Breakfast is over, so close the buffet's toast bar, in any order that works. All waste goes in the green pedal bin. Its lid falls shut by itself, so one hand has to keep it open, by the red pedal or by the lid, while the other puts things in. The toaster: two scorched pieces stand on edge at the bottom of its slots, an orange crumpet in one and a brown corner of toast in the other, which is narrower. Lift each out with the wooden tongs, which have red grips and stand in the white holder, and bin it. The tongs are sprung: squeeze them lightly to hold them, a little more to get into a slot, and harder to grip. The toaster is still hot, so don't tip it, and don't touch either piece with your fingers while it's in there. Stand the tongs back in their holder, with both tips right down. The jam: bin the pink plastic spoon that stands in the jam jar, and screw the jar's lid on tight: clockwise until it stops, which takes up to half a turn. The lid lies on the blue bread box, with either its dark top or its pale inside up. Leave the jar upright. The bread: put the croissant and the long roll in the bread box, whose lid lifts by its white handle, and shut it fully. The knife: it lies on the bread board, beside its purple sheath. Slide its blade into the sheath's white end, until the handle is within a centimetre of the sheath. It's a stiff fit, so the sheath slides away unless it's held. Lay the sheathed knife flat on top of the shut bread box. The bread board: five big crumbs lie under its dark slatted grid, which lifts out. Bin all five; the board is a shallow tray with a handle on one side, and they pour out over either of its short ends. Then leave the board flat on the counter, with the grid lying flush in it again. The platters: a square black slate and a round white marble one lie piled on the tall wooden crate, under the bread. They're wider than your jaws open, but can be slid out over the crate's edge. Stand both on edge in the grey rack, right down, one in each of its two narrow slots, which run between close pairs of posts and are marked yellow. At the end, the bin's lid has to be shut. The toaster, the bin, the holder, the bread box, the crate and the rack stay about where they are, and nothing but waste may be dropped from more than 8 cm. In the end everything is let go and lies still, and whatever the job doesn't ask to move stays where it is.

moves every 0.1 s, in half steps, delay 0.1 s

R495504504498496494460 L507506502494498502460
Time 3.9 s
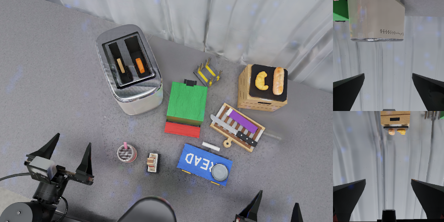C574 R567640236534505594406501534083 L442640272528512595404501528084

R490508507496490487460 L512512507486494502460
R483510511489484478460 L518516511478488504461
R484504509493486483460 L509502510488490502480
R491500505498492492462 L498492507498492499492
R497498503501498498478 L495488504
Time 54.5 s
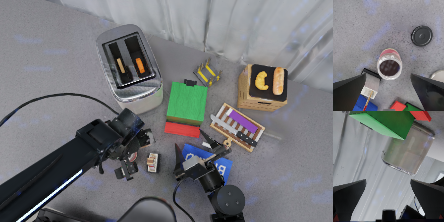C574 R516657275458514589420541456081 L467673265498600498463501593078

R526492509505514496500
R526492511505516496500
R526492509505516496500
R526492509505516496500
R526492509505514496500 L498514501
R526492511505514496500 L499530502
R526492511505516496500 L497540503
R526492509505516496500 L499538504
R526492509505514496500 L501526504
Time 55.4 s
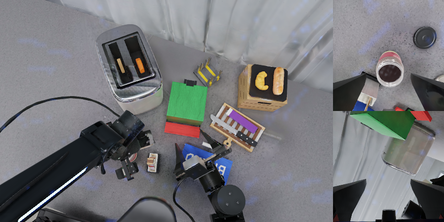C574 R516657275458514590420541456081 L467679264498600498462501593078

R526492509505514496500 L502522506
R526492509505516496500 L501520504
R526492509505516496500 L501522502
R526492509505514496500 L501516502
R526492509505514496500 L501514502
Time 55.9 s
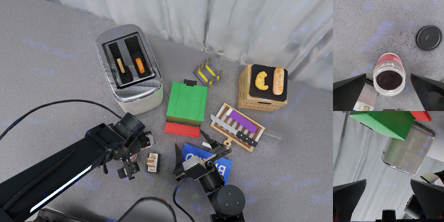C574 R516657275458514589420541456081 L467684264498600498462501593078

R526492511505516496500 L500516500
R526492509505516496500 L498516501
R526490509505516496500 L500516500
R526492509505514496500 L501510502
R526492509505514496500 L501504502
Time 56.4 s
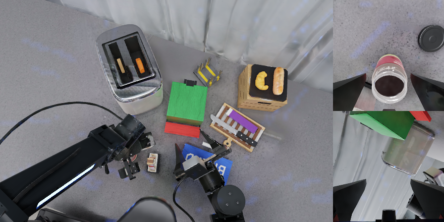C574 R516657274458514589420541456081 L467688264498600498462501593078

R526492511505516496500 L501500502500500500460
R526492511505516496500 L500500500500500500460
R526492509505516496500 L500500500500500500460
R524492510505514496500 L500500500498502501460
R526492509505514496500 L500500500498502501460
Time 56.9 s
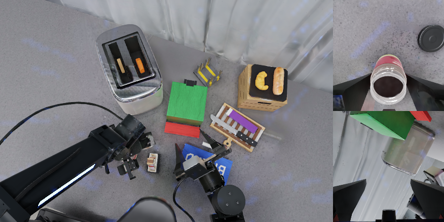C574 R516657275458514590420541456081 L467688265498600499462501593058

R526492509505514496500 L500500500500500500460
R526492511505516496500
R526492509505516496500
R526492509505516496500
R526492509505514496500
R526492509505514496500
R526492511505516496500
R526492511505516496500
R526492509505514496500
R524492510505514496500
R526492509505516496500
R526492509505516496500
R526492509505514496500
R526492509505514496500
R526492511505516496500
R526492509505516496500
R526492509505516496500
R524492510505514496500 L500480500
R526490511505514496500 L500458500
R526492511505514496500 L501434502
R526492509505516496500 L504424505499498498490
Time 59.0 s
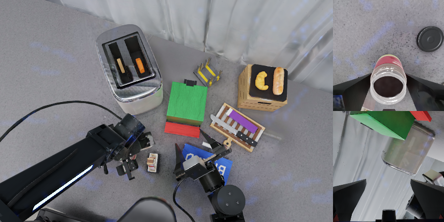C574 R517657275458514590420541456081 L467684264498600498462501593058

R524490510505514496500 L503416503495490497490
R524492510505514496500 L501410502491484497490
R526492509505516496500 L505402503488478493490
R526492509505516496500 L506400500487474491490
R526492509505516496500 L509398502485470492490
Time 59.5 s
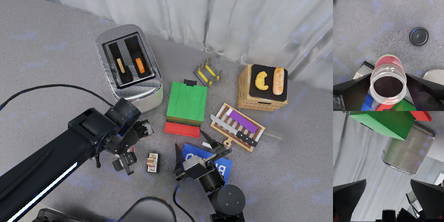C574 R516657275458515589420541456081 L468664267501600495453505588058

R526490509505514496500 L511398501485468492490
R526490509505514496500 L516406504483466491490
R526492511505516496500 L520414504480464489490
R526492509505516496500 L527428507480462489490
R526492511505516496500 L531436505480462489490
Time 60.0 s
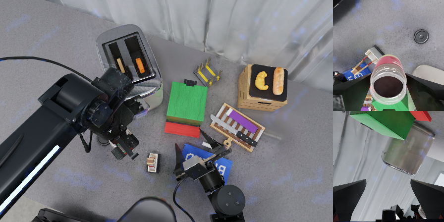C574 R516657275458515590420541456081 L472643271510599487433516572058

R526492509505514496500 L536448508480462489490
R526492509505514496500 L539456511480462489490
R526492511505516496500 L543470512481462487490
R526492511505516496500 L548478513481462485490
R526492509505516496500 L555488517480462483490
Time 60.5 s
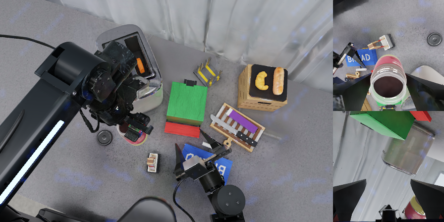C574 R517657275458515590420541456081 L480634275521596479416528546058

R526492509505514496500 L560494520482462482490
R526492509505514496500 L565508520482464482490
R526492511505516496500 L569516523484464482490
R526492509505516496500 L571526523486466481490
R526492509505514496500 L570532519487468483490
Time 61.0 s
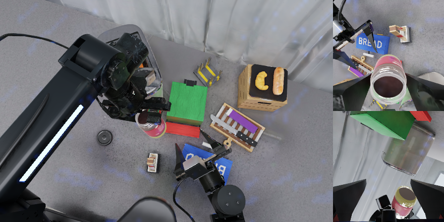C574 R517657275458515590420541456081 L492638281535591476410539516058

R526492509505514496500 L556526513489476484490
R526492509505516496500 L549524510492480486490
R526492509505514496500 L544520508494484487490
R526492509505514496500 L540520509494486487490
R526492511505516496500 L536514508495490489490
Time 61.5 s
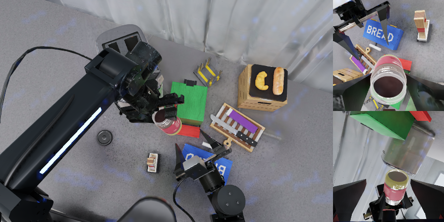C574 R517657275458515590420541456081 L501647283544587478410544498058

R524492510505516496500 L533508505495492489490
R524492510505514496500 L528504502495494489490
R526490509505514496500 L523502501497496490490
R526492511505516496500 L523502501497496490490
R526492511505516496500 L521502502497496490490
